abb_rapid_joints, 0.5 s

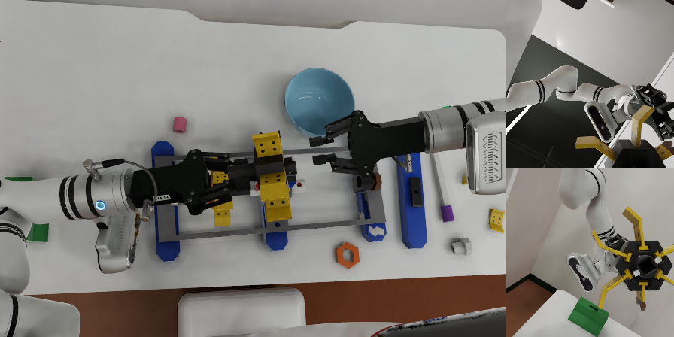R joints 43 75 43 70 -24 61 -134, 311 -3 327, -8 94 -34, 83 25 50, 20. L joints -25 -101 -79 -18 36 -118 278, 270 119 357, 7 -96 29, 87 -8 -49, 22. Camera 153 197 892, 23 -17 -96, -5 -98 17
T_ROB_R: MoveAbsJ [43.1,75.4,42.8,70.0,-24.4,61.2,-133.9], vmax, fine, tool0;
T_ROB_R: g_MoveTo 20.2;
T_ROB_L: MoveAbsJ [-25.3,-100.6,-79.5,-17.8,36.1,-117.6,278.1], vmax, fine, tool0;
T_ROB_L: g_MoveTo 21.9;

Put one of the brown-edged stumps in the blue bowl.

T_ROB_R: MoveAbsJ [42.9,76.8,43.5,68.6,-22.7,61.9,-133.4], vmax, fine, tool0;
T_ROB_R: g_MoveTo 20.5;
T_ROB_L: MoveAbsJ [-25.4,-100.4,-78.5,-17.8,35.2,-117.4,278.3], vmax, fine, tool0;
T_ROB_L: g_MoveTo 0.0;
